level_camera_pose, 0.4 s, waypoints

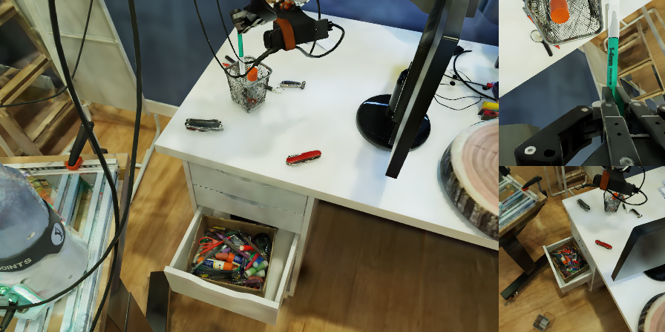R -15 494 793, -43 75 50, -84 -13 -53, 8. Camera 749, 0 78 62, 100 0 0
R496623448457575550416487447008

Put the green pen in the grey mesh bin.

R494624455452571552427500431000
